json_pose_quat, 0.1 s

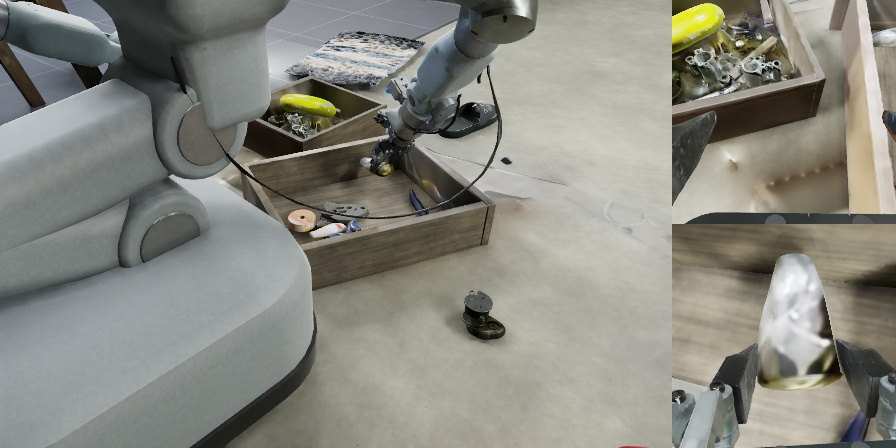R 488 37 91, 10 51 -86, 98 -20 0, 53. L 302 325 224, 79 -22 -57, -26 -97 1, 101. Camera -429 -732 775, 57 58 -59, 71 -70 0
{"right": {"position": [0.488, 0.037, 0.091], "rotation": [0.170, -0.746, -0.610, -0.208], "gripper": 0.053}, "left": {"position": [0.302, 0.325, 0.224], "rotation": [0.067, 0.878, -0.113, 0.461], "gripper": 0.101}}

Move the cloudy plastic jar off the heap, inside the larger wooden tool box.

{"right": {"position": [0.494, 0.034, 0.073], "rotation": [0.169, -0.749, -0.607, -0.207], "gripper": 0.028}}
